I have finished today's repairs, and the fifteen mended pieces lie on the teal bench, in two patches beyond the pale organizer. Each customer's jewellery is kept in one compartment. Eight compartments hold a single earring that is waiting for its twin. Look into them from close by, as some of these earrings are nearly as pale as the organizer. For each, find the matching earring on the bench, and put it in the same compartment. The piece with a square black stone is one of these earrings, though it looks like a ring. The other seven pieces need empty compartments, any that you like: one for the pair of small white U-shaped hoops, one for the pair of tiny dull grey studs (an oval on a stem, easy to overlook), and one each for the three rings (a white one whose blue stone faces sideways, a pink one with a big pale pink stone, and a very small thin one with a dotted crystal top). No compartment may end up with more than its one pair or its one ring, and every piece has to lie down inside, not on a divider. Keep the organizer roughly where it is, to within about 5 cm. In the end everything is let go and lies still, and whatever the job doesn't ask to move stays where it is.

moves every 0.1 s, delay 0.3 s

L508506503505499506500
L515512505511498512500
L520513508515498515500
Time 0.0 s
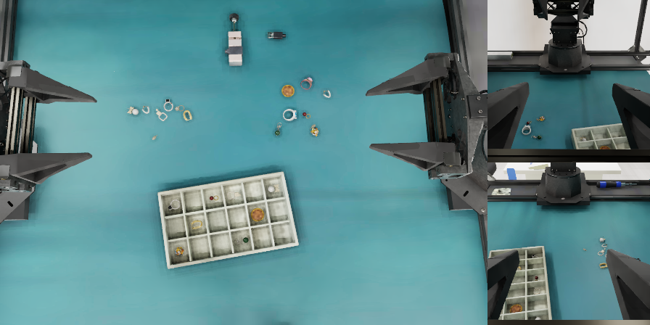C578 R538630293401510497497499600065 L451625287600497501501499400064

L521512508515499515500
L521512509514499515500
L520512510514500515500
L519512510514501515500
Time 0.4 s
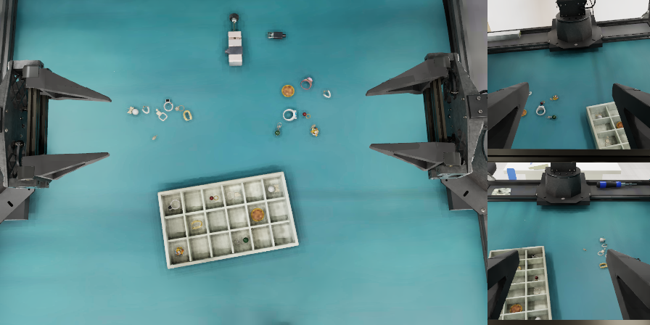C578 R538630293401510497497499600065 L455631289599515503501513401064

L518512510514502516500
L517514510514502516463
L516513511513503515463
L515514511512504515476
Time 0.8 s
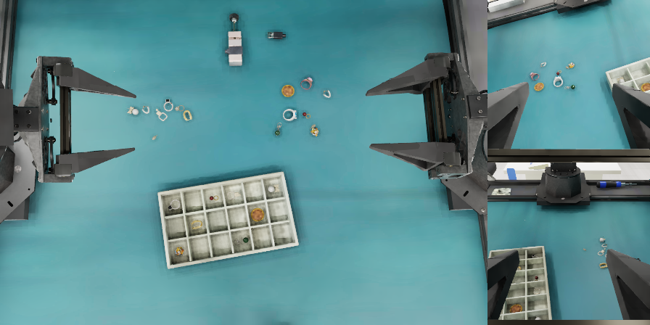C578 R538630293401510497497499600065 L460637292594532506497527404064

L514514511511504515495
L514514511509504515500
L513514511510505515500
L511514511509506515500
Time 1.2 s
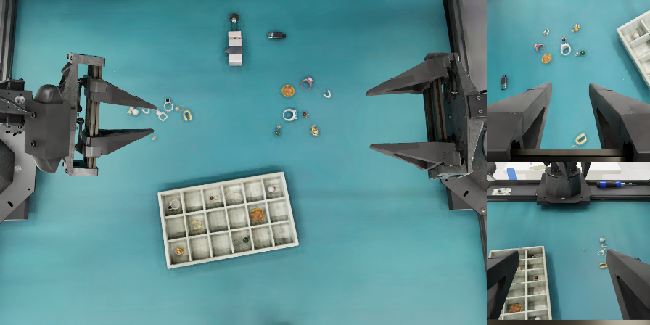C578 R538630293401510497497499600065 L465644296585551509485541410028

L510514511509506515500
L509513512508507515500
L509514512508507515500
L508513512507507515500
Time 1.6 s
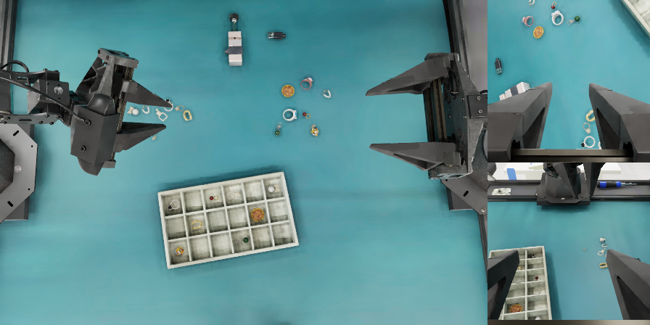C578 R538630293401510497497499600065 L468653301571569511467547418028

L507514511507508515500
L506514511506509515500
L505514512505509515500
L504514512504510515500
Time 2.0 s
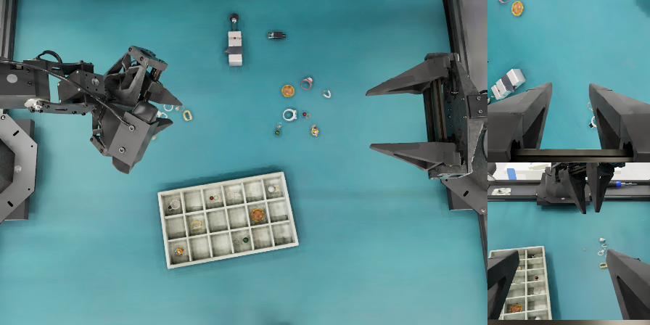C578 R538630293401510497497499600065 L469659304558581511451545425028

L503513511503510514500
L502513511502510514500
L502512511502510514500
L501513511501510514500
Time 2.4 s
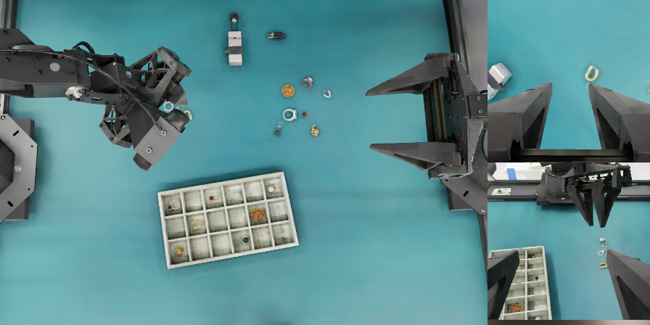C578 R538630293401510497497499600065 L470668309538592509431535436028

L500513511500511514500
L498512511499511514500
L498511511499511514500
L498511509498511514500
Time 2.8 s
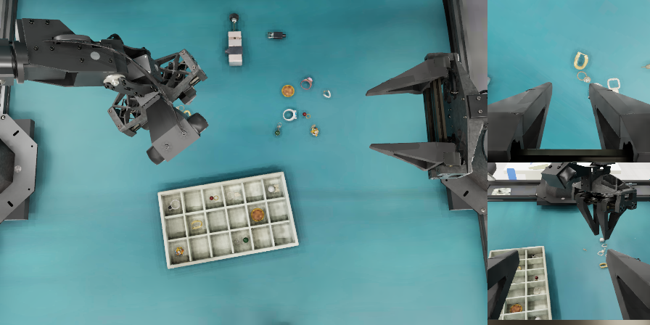C578 R538630293401510497497499600065 L469674312522597506419522445028

L498509508498511512500
L499503507498508508500
L501501504499504503500
L503501503
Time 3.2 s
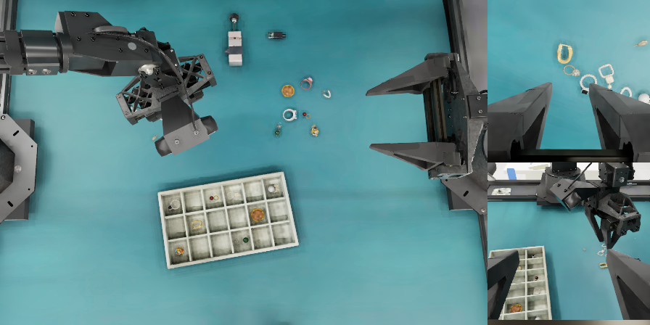C578 R538630293401510497497499600065 L468681315503600501410503457028

L503501501
L503501501
L503498501
L501500500
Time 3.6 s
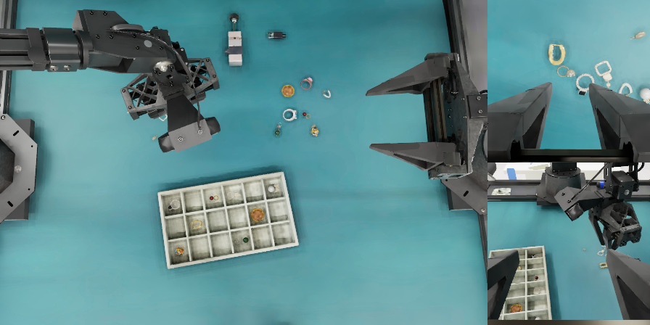C578 R538630293401510497497499600065 L467685317497600499408497461028

L500501500
L500501501
hold
L499496500
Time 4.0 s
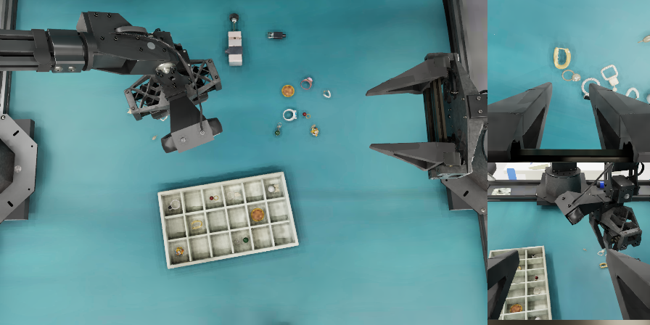C578 R538630293401510497497499600065 L468686317497600500408497461028

L499495500
L499495500
L500495499
L499495500
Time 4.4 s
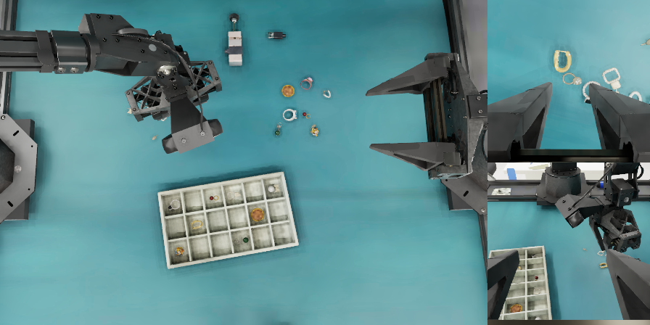C578 R538630293401510497497499600065 L468688317497600500408497461028

L499495499
L500495500
L501494501
L501496500
L501497500
hold
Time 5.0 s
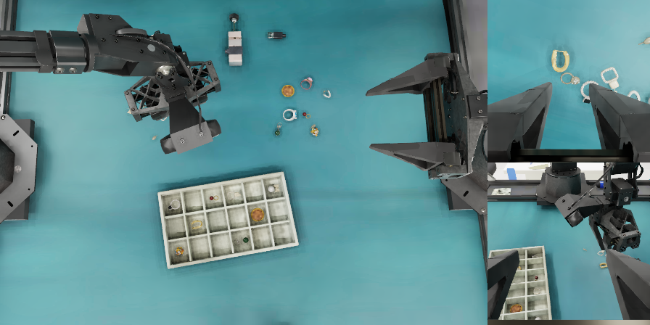C578 R538631293401510497497499600065 L468687317498600500408498462028

hold
hold
hold
L505501497
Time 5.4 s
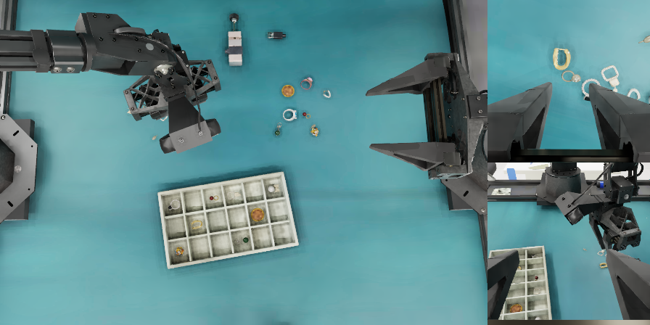C578 R538631293401510497497499600065 L468687317498600500408498462028

L509501496
L511501495
L508506496
L506509496
L504510497
L504511498
L503512498
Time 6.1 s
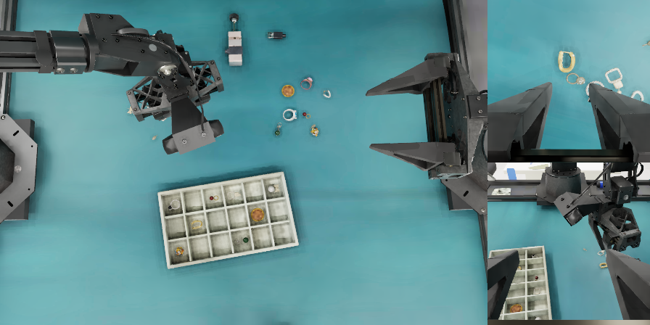C578 R538631293401510497497499600065 L469687317498600500408498462028

L502510498
L501508497
L500506497
L500506497
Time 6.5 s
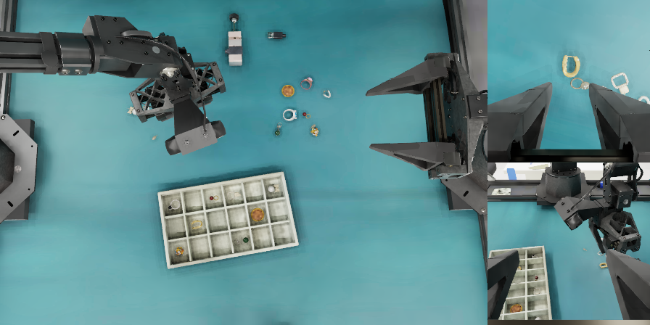C578 R538631293401510497497499600065 L470689317499600500408499462028

L500506497
L500506497
L500505497
L501503498
hold
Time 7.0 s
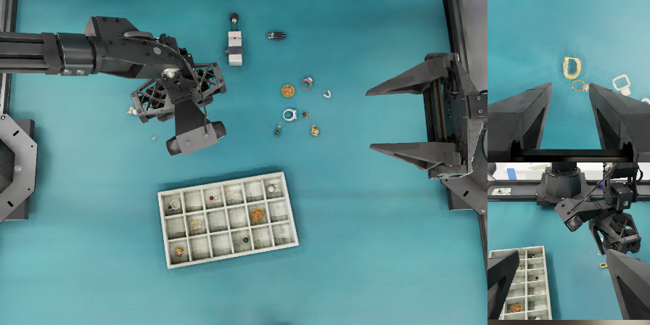C578 R538631293401510497497499600065 L470690317499600500408499462028

hold
hold
hold
hold
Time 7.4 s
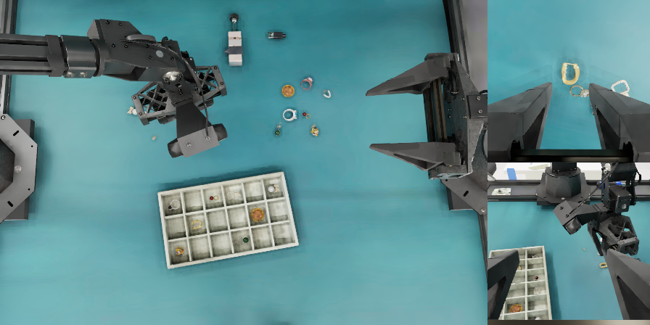C578 R538631293401510497497499600065 L470691316498600500408498462028

L501502500
L500505499
L500507498
L500506498
L499507498
L499507499
L498506499
L498506499
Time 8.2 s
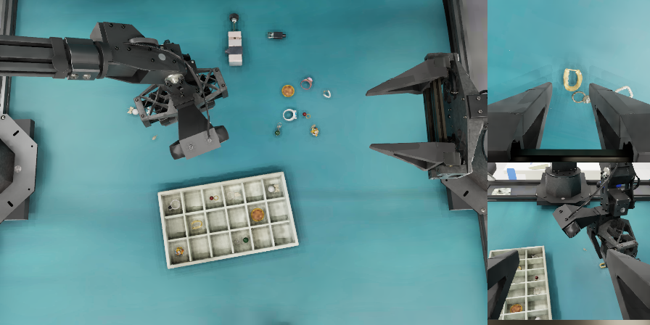C578 R538631293401510497497499600065 L471692316498600500408499461028

L498507499
L498507499
L498507499
L498507499
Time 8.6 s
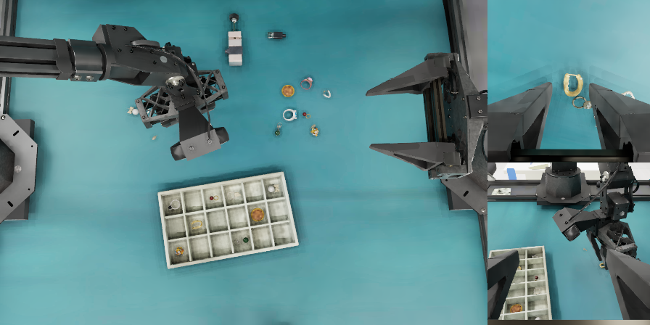C578 R538631293401510497497499600065 L471694316499600500408499461028

L498506499
L498507499
L498506499
L500500500
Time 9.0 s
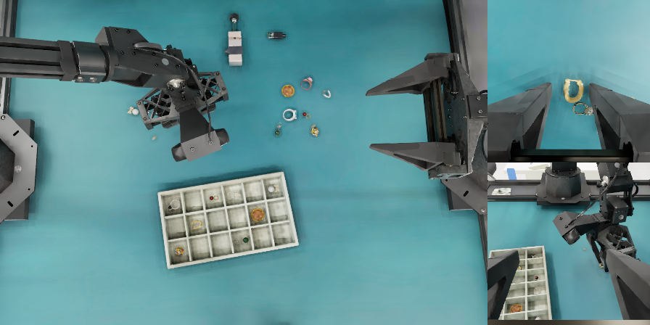C578 R538631293401510497497499600065 L471696316499600500408499461028

L500500500500500500500
L500499500
hold
L500499500500500500481
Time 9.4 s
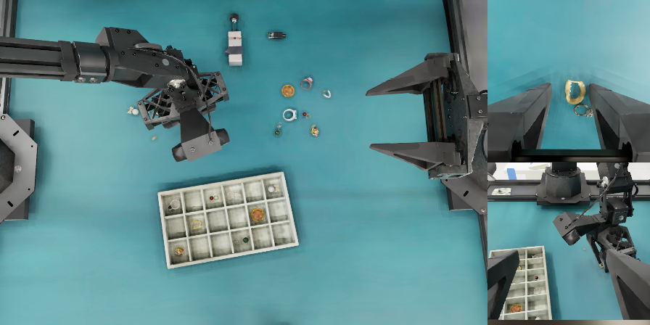C578 R539631293401510497497499600065 L471696316499600500408499461027

L500499500500500500481
L500500500500500500490
L501499500500500499495
L501499500500500500495
L500500500500500500495
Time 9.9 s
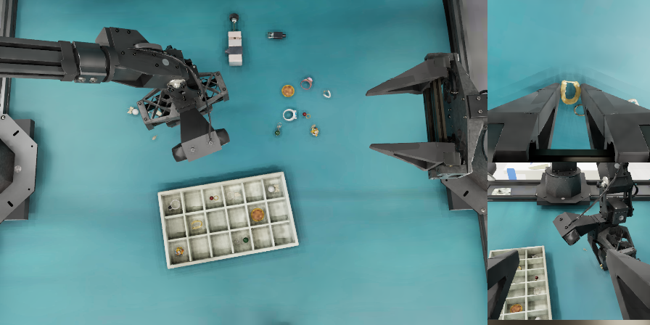C578 R538631293401510497497499600065 L471696316499600500408499461014

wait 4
L503492501
L505483502
L505475502
L505469502
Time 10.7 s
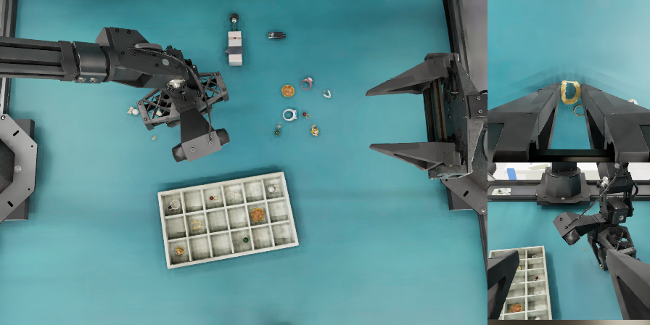C578 R539631293401510497497499600065 L471696316499600500408499461014

L505472499501492499490
L505477496501484499490
L505482486501481499490
L505483479501480498490
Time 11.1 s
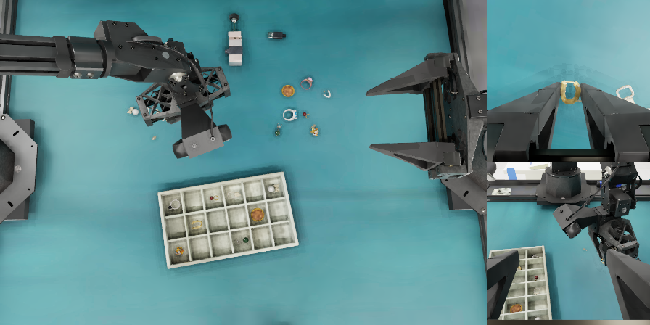C578 R539631293401510497497499600065 L472690316497600499409497460014

L506486472501480497490
L505490468500481498490
L503494466500481499490
L502496466500480499490
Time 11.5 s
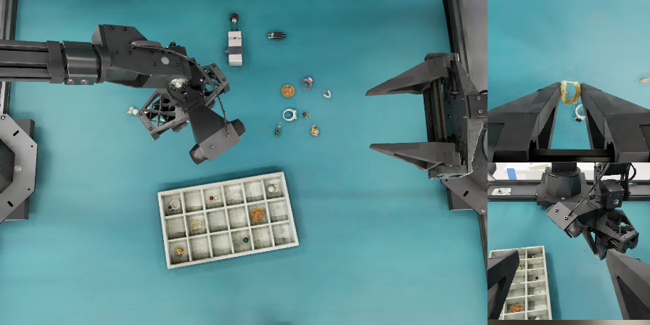C578 R539631293401510497497499600065 L472686310496600500422497437014

L502496465500480499490
L502496465500481499490
L501496466500481499490
L501496465500480499490
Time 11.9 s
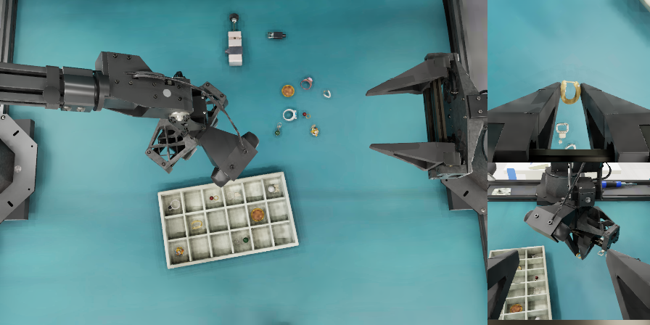C578 R539631293401510497497499600065 L474685298497600500441498419014

L502496466500480499490
L503496466500480499490
L504497466500480499490
L506497466500480499490
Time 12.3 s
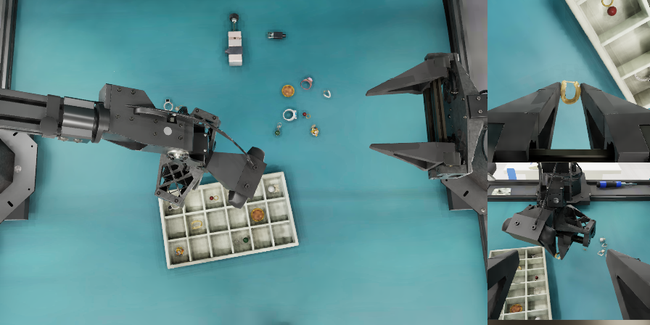C578 R539631293401510497497499600065 L474685285497600500465499406014

L506498467500482499490
L505499471500484499490
L504499477501488499490
L504500483501486500490
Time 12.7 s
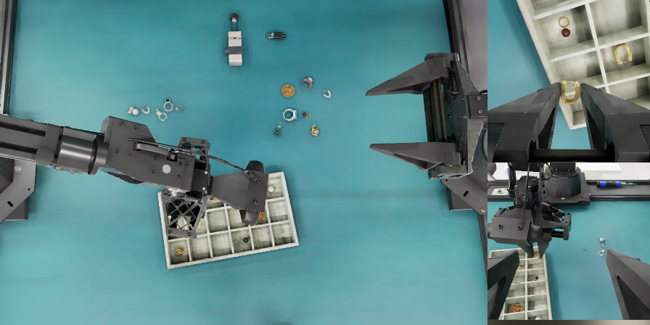C578 R539631293401510497497499600065 L475684273497600500492499400014

L504501486500484499490
L504501491500488499490
L504503495500495499490
L504505499
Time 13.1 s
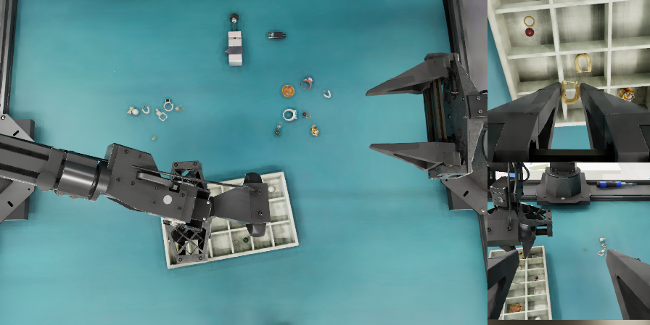C578 R539631293401510497497499600065 L475685264497600500512500401014

L504507499
L503505500
L502506501
L501507502
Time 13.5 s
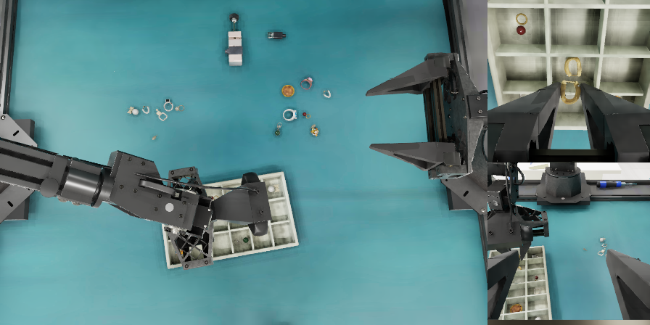C578 R539631293401510497497499600065 L476686262498600500519500402014

L501506503
L500505503
L499504502
L498503502
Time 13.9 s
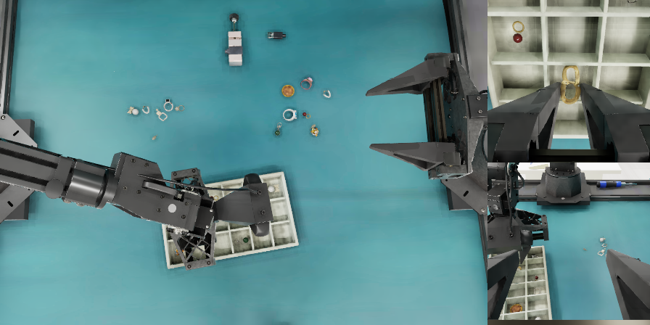C578 R539631293401510497497499600065 L477688262499600500519500402014

L499502502
L498502502
L499502502
hold
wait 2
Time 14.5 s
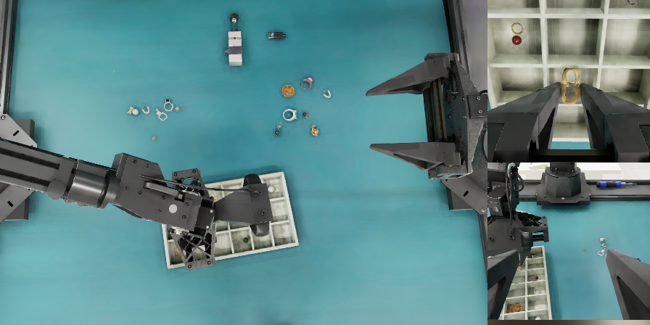C578 R539631293401510497497499600065 L476689262498600500519500402014

hold
L500500499
L500501497
L500504497
L500507497
L499508498
L499507498
L500506498
L500503498
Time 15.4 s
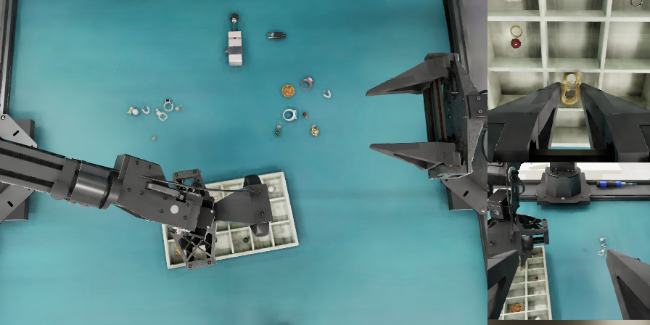C578 R539631293401510497497499600065 L476691262498600500519500402014

L500501498
L499501498
L499501498
hold
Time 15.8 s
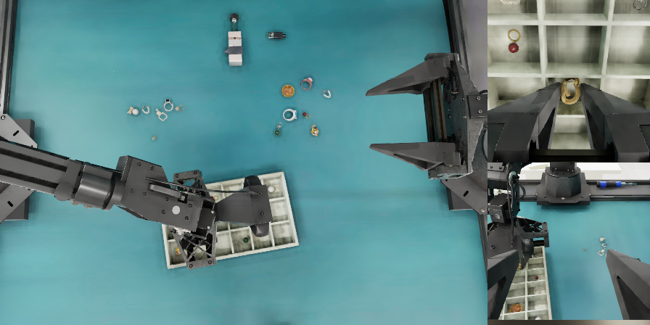C578 R539631293401510497497499600065 L476692262498600500519500402014

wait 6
L500499500500500500514
L500500500501500500506
L500499500
hold
hold
hold
hold
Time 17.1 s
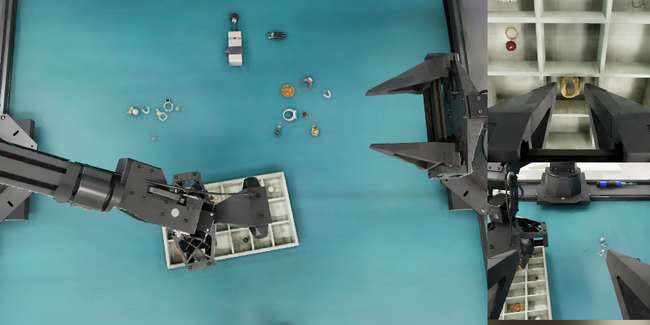C578 R539631293401510497497499600065 L476692262498600500519501402020

L503494500
L506487499
L507481499
L507477499
L504479503499495498500
L502482508499489497500
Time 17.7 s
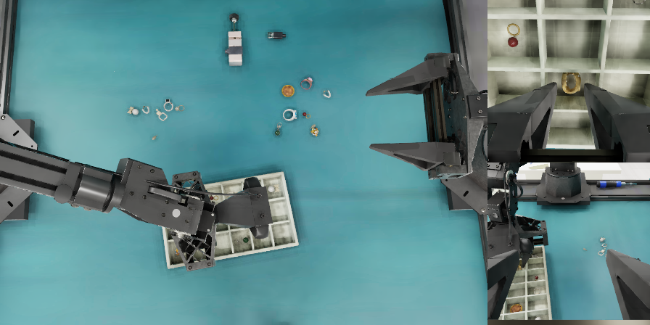C578 R539631293401510497497499600065 L476691262496600501519502402020

L496486519499486497500
L488490532499486497500
L489493529499489498500
L489494531499490498500
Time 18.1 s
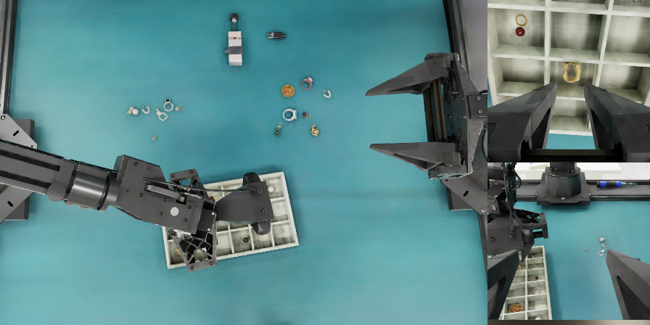C578 R539631293401510497497499600065 L476687263496600501526502403020

L485496532500490499500
L483495536500489498500
L482496539500488498500
L482497539500489498500
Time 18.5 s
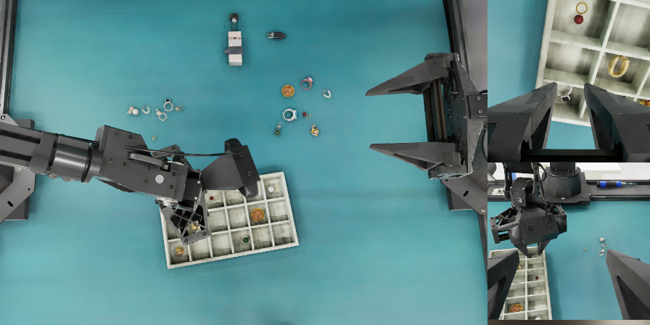C578 R539631293401510497497499600065 L471686272496600500538502408020

L482497537500489499500
L482498538500489499500
L482499537500490499500
L483499534500491499500
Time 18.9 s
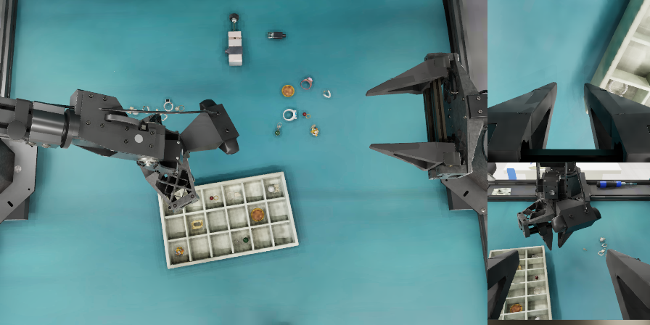C578 R539631293401510497497499600065 L464686285497600500551501414020

L487499525500494499500
L490499520500493499500
L491501517500492499500
L491502517500491499500
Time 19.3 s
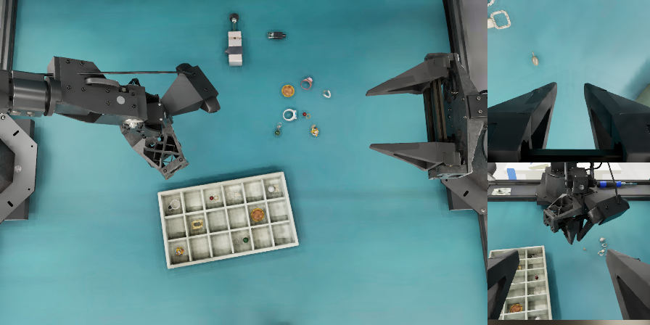C578 R539631293401510497497499600065 L458686296497600499561501421020

L494500513500493499500
L497503507500496499500
L499505503
L499508502
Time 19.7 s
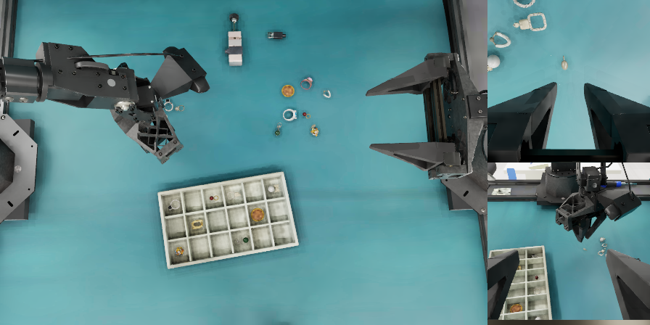C578 R539631293401510497497499600065 L455687301498600499568501426020

L499508502
L499509501
L499509500
L498510499
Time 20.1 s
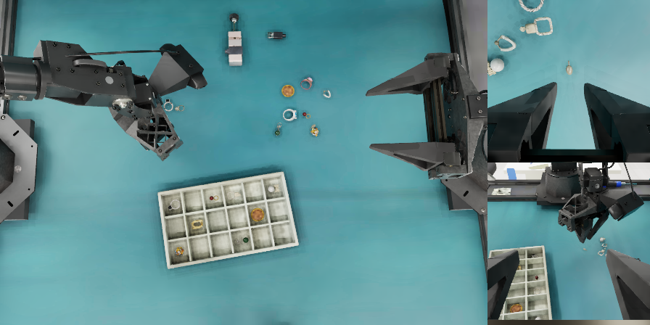C578 R539631293401510497497499600065 L455688302499600500569500427020

L498507499
L498504499
L498503500
L498503500
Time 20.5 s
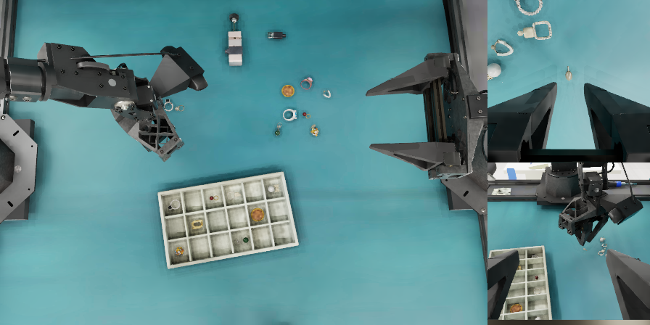C578 R539631293401510497497499600065 L456690302499600500569500428020

L498503500
L499503500
L498503500
hold
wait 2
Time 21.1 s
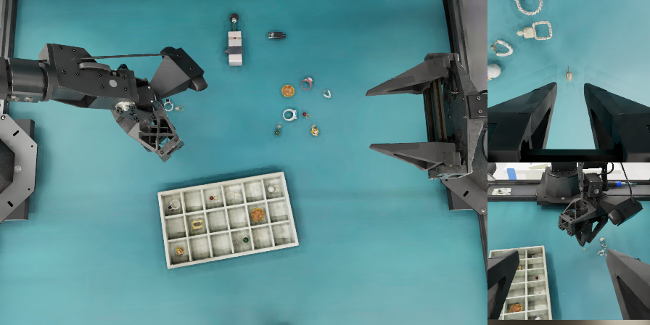C578 R539631293401510497497499600065 L455690302499600499569500428020

hold
L499505499
L499509499
L499510498
L500508498
L500507499
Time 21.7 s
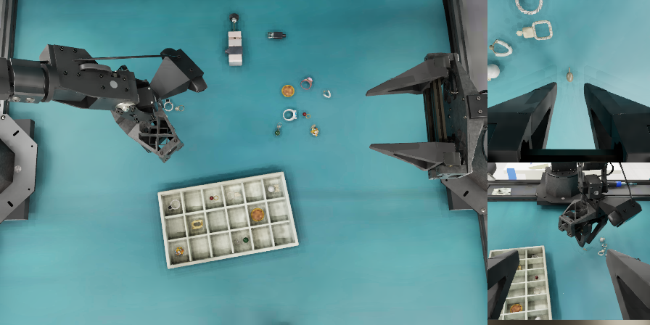C578 R539631293401510497497499600065 L455692302498600499569501428020

L500507499
L500506499
L500506499
L499505500
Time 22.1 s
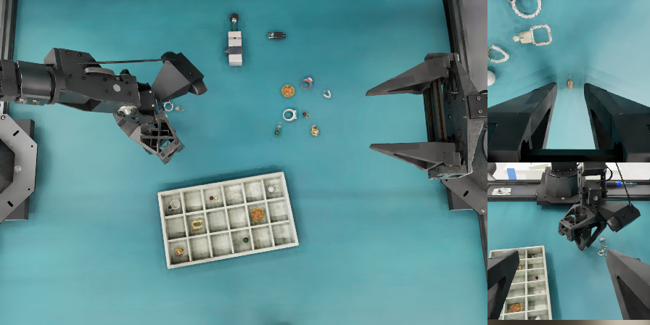C578 R539631293401510497497499600065 L455695302498600499570501428020

L499503499
L500502500
hold
hold
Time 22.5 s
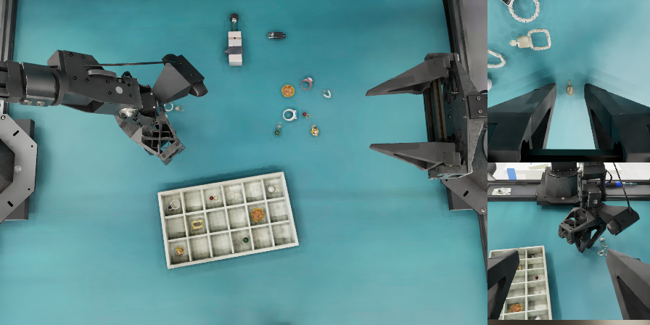C578 R539631293401510497497499600065 L455696302499600499570500428020

hold
L499502499
L499502500
L499502500
L500501500500501500481
L500501499500501500481
L498502500500501501493
L498501500
L499501500
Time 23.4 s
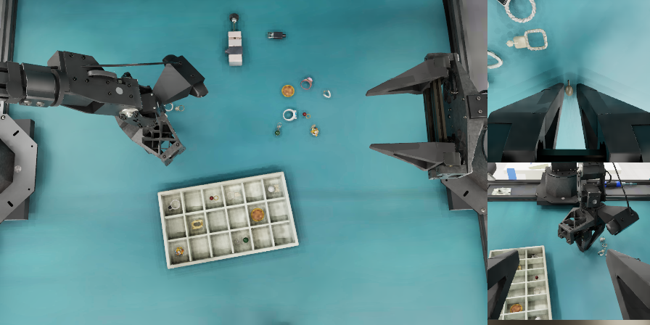C578 R539631293401510497497499600065 L455696301499600499570500428006

L499501500
L499501500
L499501500
L499501500
L498502500
L498501500
L498501500
L499501500
L499501500
L498502500
L499501500
L501493501
L504485501
L506475502
L509467502
L511469498501506496497
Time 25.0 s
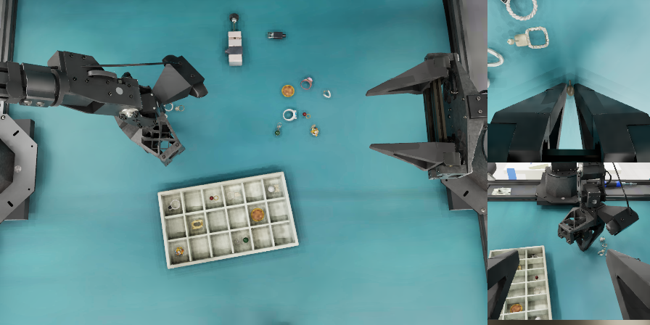C578 R539631293401510497497499600065 L454696301497600499570501428004

L513474494501511496497
L521480482501514497497
L528482473500515497497
L526485474500512497497
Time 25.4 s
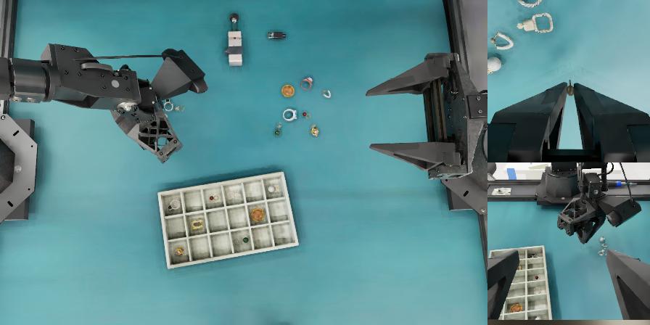C578 R539631293401510497497499600065 L455689301496600499566502425004

L525490473500510498497
L527494470500510498497
L530494466500511498497
L522494476500508498497
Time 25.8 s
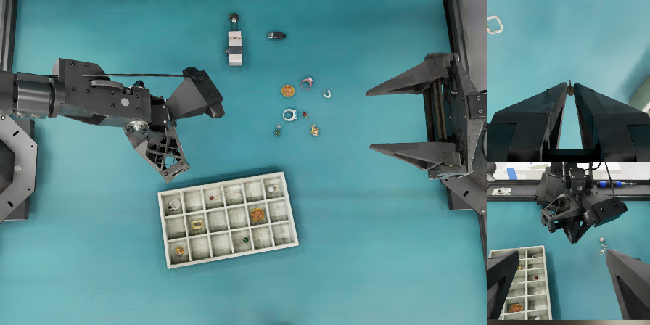C578 R539631293401510497497499600065 L461685293496600499555501417004

L522494476500507498497
L525494473500508498497
L529494466500510498497
L522493474500508497497
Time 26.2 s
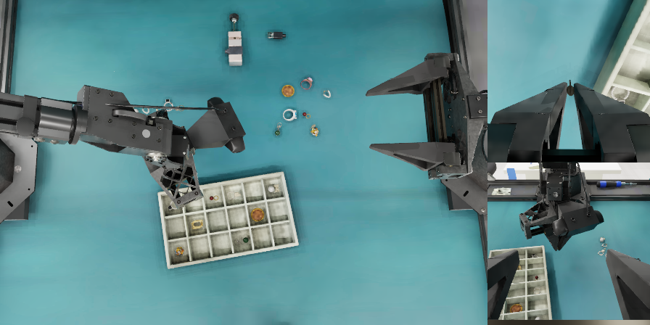C578 R539631293401510497497499600065 L467686284496600500545502411004

L522493475500507497497
L526493473500508497497
L529493468500510498497
L521493474499508498497
